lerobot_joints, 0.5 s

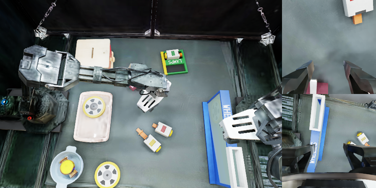R joints 18 -16 2 11 101 -78, -125 -218 311, -17 -3 -98, -17 99 0, 57. L joints 4 31 -14 4 77 -139, 37 -4 72, 7 9 -99, -77 64 0, 48. Camera -201 28 784, 36 2 -93, 4 -100 -1
{"right_j1.pos": 18.5, "right_j2.pos": -15.6, "right_j3.pos": 1.8, "right_j4.pos": 10.5, "right_j5.pos": 100.8, "right_j6.pos": -77.7, "right_grip.pos": 89, "left_j1.pos": 3.5, "left_j2.pos": 30.9, "left_j3.pos": -13.6, "left_j4.pos": 4.5, "left_j5.pos": 77.3, "left_j6.pos": -139.0, "left_grip.pos": 74}

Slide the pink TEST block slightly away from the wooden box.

{"right_j1.pos": 18.5, "right_j2.pos": -15.6, "right_j3.pos": 1.8, "right_j4.pos": 10.5, "right_j5.pos": 100.8, "right_j6.pos": -77.7, "right_grip.pos": 89, "left_j1.pos": 9.5, "left_j2.pos": 26.7, "left_j3.pos": -8.6, "left_j4.pos": 8.6, "left_j5.pos": 76.8, "left_j6.pos": -126.9, "left_grip.pos": 67}
